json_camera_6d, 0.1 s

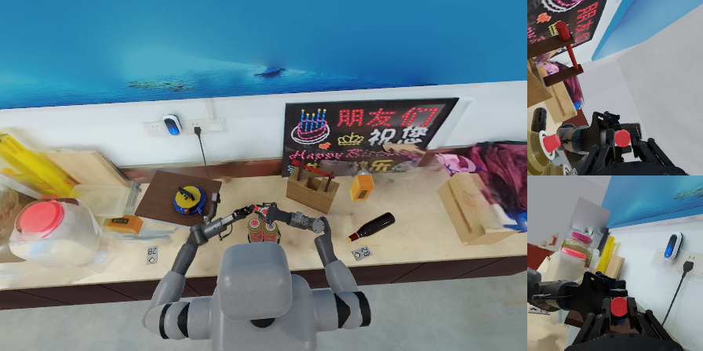R -22 136 1078, -93 -30 -22, 27 -95 17, 20. L -44 130 1086, 87 -47 -11, -25 -24 -94, 20. Camera 1249, -2 -55 -83
{"right": {"position": [-0.022, 0.136, 1.078], "rotation": [0.263, -0.095, -0.960, 0.267, -0.949, 0.167], "gripper": 0.020}, "left": {"position": [-0.044, 0.130, 1.086], "rotation": [-0.416, -0.847, 0.330, -0.253, -0.241, -0.937], "gripper": 0.020}}

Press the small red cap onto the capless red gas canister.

{"right": {"position": [-0.022, 0.136, 1.079], "rotation": [0.264, -0.094, -0.960, 0.268, -0.949, 0.167], "gripper": 0.036}, "left": {"position": [-0.044, 0.130, 1.086], "rotation": [-0.417, -0.847, 0.330, -0.253, -0.240, -0.937], "gripper": 0.000}}
